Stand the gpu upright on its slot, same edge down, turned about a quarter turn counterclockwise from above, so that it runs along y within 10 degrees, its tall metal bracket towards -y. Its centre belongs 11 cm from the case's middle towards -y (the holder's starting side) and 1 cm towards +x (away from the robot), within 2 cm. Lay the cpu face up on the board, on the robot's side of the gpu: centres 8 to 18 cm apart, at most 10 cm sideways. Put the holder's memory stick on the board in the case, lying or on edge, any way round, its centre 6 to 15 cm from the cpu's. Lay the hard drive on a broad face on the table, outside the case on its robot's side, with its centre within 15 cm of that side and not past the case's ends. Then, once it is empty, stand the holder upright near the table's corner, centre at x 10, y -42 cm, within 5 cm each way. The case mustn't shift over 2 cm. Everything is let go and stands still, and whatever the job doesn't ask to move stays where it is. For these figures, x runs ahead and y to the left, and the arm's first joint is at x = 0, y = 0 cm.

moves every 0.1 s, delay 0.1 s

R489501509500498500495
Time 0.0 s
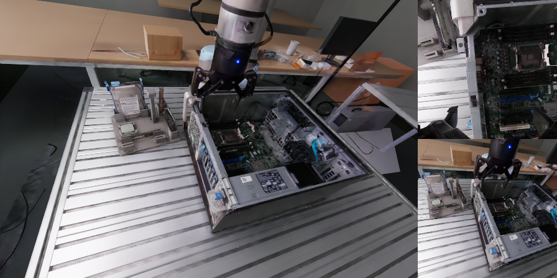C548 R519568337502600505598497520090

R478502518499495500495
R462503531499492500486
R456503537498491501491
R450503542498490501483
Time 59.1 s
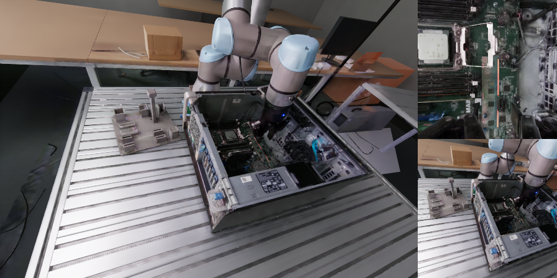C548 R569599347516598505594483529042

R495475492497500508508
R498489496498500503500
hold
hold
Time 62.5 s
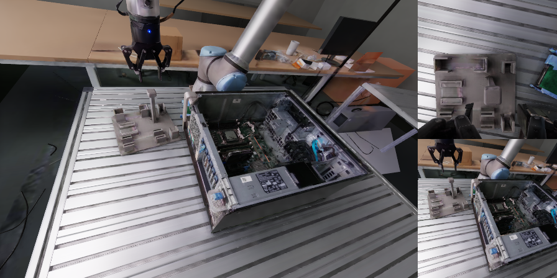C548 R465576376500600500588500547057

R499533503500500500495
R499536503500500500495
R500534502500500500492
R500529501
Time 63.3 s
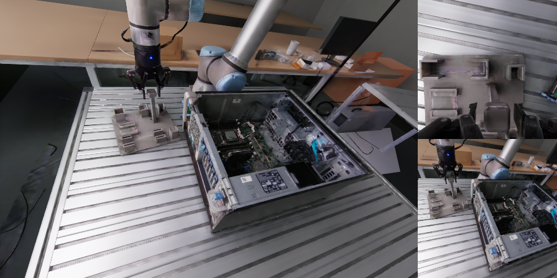C548 R465593377500600500588500547048

R500500500500500500460
R500500500500500499471
R500500500500500499471
R501500500500500500471
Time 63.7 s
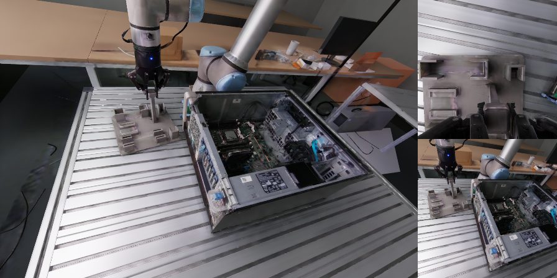C548 R465593377500600500588500547030

hold
hold
hold
hold
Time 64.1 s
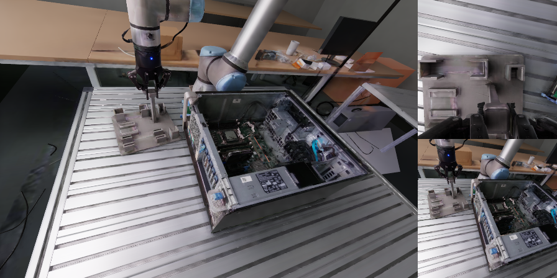C548 R465593377500600500588500548030

R499487501
R497475501
R482469511500503500490
R468475520500506500490
R454486530500509500490
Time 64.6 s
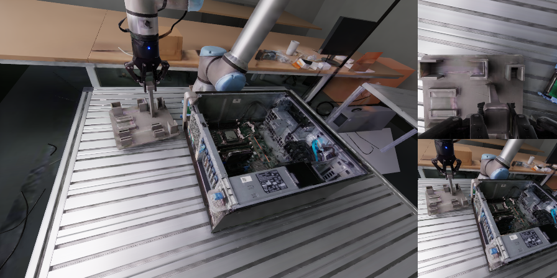C548 R462586379500600500589500546030

R450494531500509500490
R449500533500509500490
R448500532500509500490
R458509526500507500490
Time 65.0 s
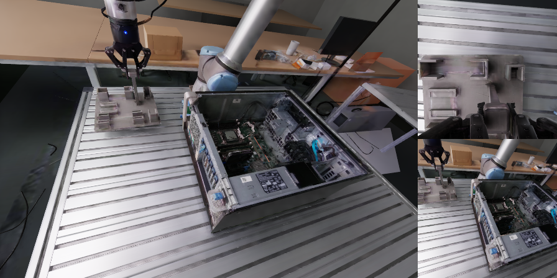C548 R444584391500600500594500535030

R467518520500506500490
R484523510
R493521505
R500516500
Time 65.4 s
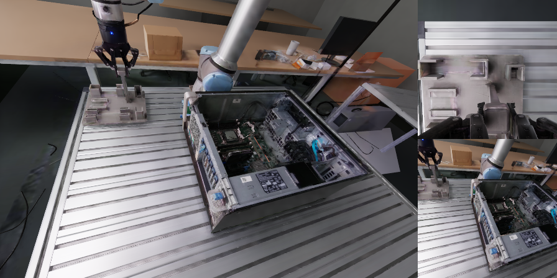C548 R434589398499600500596501529030

R500512500
R500507500
R500503500
hold
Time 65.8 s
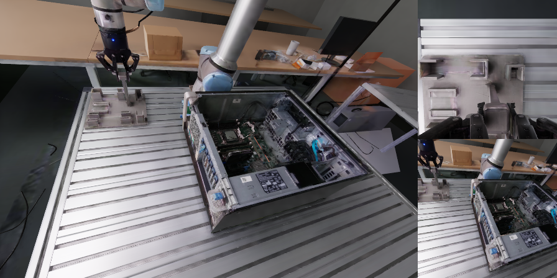C548 R434593398500600500596500529030

hold
R500501500500500500531
R500500500500500500531
R500500500500500500531
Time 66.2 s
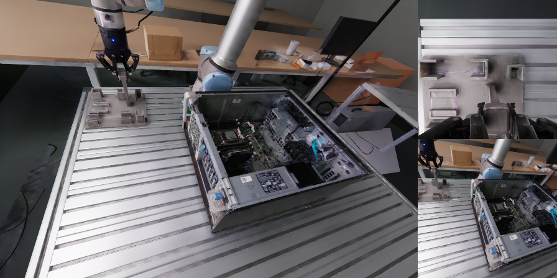C548 R434593398499600500596501529035

R500500500500500500520
R500486500500500500508
R500472499
R499455493500500500506
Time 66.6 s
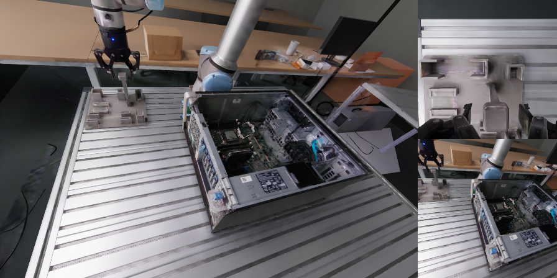C548 R434591397499600500596501529061

R498450487500500500506
R497454485500500500509
R498462487
R499480492
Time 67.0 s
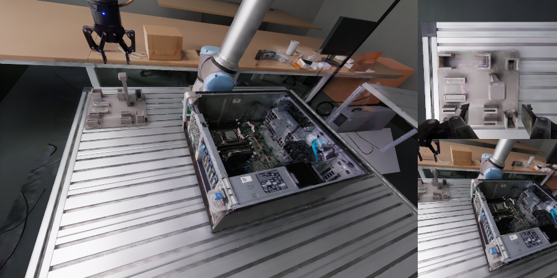C548 R433574394499600500596501529068

R500491496
hold
hold
hold
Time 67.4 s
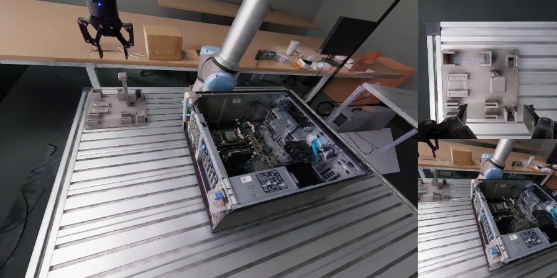C548 R433571392499600500596501529070

hold
hold
hold
hold
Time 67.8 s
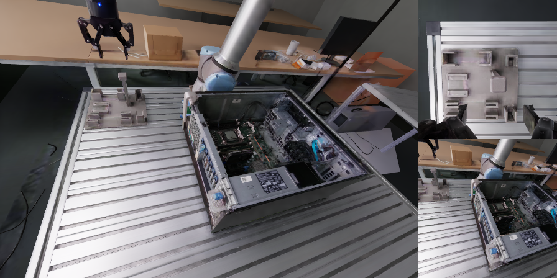C548 R433571392499600500596501529070

hold
hold
hold
hold
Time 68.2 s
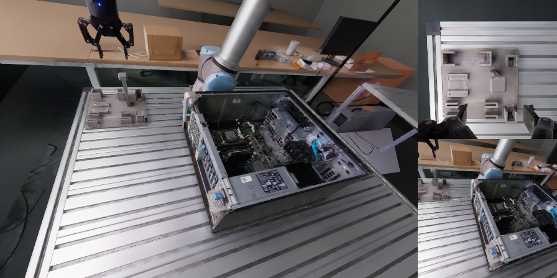C548 R433571392499600500596501529070

hold
hold
hold
hold
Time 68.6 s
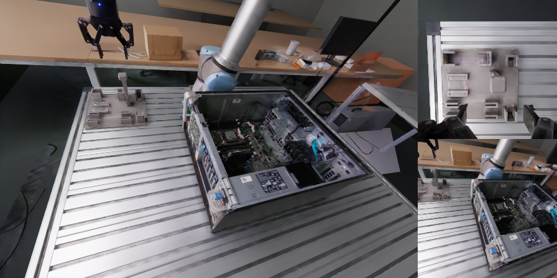C548 R433571392499600500596501529070

done
